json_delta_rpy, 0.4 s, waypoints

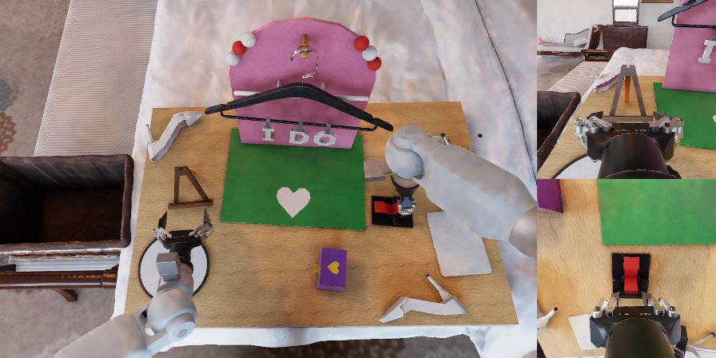R 556 -257 127, 0 -25 -97, 100 6 -1, 44. L 460 307 154, 89 20 -42, 22 -98 0, 101. Camera 167 26 1077, 40 8 -91, 14 -99 -2

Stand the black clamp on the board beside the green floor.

{"right": {"position": {"x": 1.3, "y": -1.0, "z": -1.0}, "rotation": {"roll": -0.2, "pitch": -0.3, "yaw": 0.1}, "grip": 0.31}, "left": {"position": {"x": -0.1, "y": -0.1, "z": -0.1}, "rotation": {"roll": 0.0, "pitch": 0.1, "yaw": 0.4}}}
